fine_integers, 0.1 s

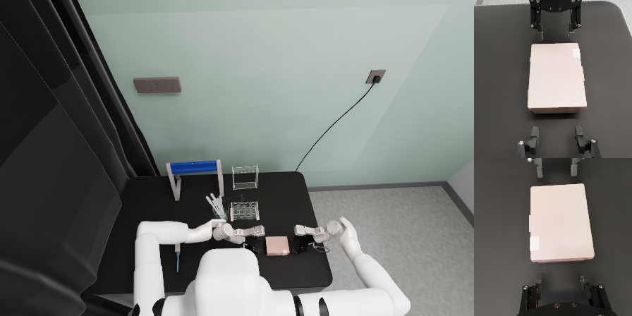R 331 -327 48, 2 64 -77, 100 -4 -1, 52. L 335 -138 49, 0 -71 -70, -100 0 0, 51. Camera -87 -31 1228, 66 0 -75, -2 -100 -1
33098,-32675,4800,-18555,-17837,-6683,5207,33541,-13760,4891,17599,-17581,7354,5064

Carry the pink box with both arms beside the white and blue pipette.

33294,-32697,4665,-18137,-18125,-6714,5148,33644,-14309,4482,17531,-17634,7336,5176
